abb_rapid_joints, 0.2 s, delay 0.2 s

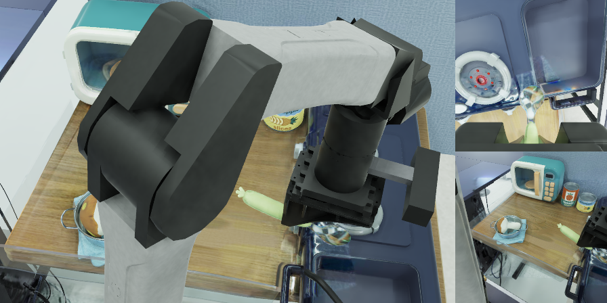R joints -37 102 77 -69 -2 62, 254 -137 97, -3 7 -100, -99 16 4, 17. Camera -179 -133 658, 68 12 -73, 17 -99 0
MoveAbsJ [-37.1,101.5,76.9,-68.9,-1.9,62.3], vmax, fine, tool0;
g_MoveTo 16.8;

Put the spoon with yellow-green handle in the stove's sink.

MoveAbsJ [-48.1,101.5,80.2,-72.4,-4.1,51.9], vmax, fine, tool0;
g_MoveTo 0.0;
